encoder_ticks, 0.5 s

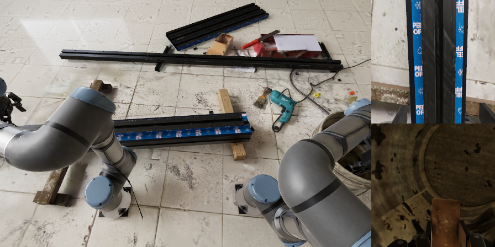R joints -150 -78 -114 -96 91 -69, 43 -661 210, -14 29 -95, 13 -94 -30, 36. L joints -22 -85 -97 -88 90 -26, 295 702 300, 0 0 -100, 100 6 0, 88. Camera -184 -25 1021, 52 0 -85, -2 -100 -2
339,1155,753,953,3084,1262,36,1793,1077,939,1051,3073,1753,88

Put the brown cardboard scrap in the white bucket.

336,1082,637,1129,3083,1258,0,1793,1077,939,1051,3073,1753,88
